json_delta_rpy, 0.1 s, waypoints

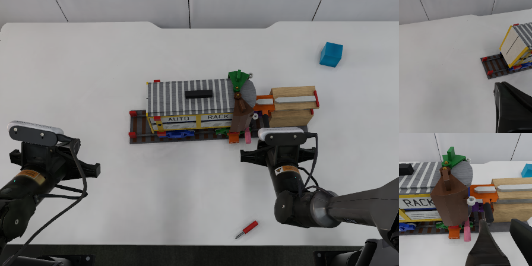R 296 -165 142, 87 2 -50, 2 -100 0, 34. L 244 259 233, 75 -15 -65, -19 -98 0, 0. Camera 11 5 845, 38 0 -92, -2 -100 -1

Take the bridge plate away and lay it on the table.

{"right": {"position": {"x": 0.1, "y": 1.6, "z": -1.6}, "rotation": {"roll": -0.5, "pitch": 0.3, "yaw": 0.3}, "grip": 0.34}, "left": {"position": {"x": 0.4, "y": 0.4, "z": -0.4}, "rotation": {"roll": -0.4, "pitch": 0.6, "yaw": 0.5}}}
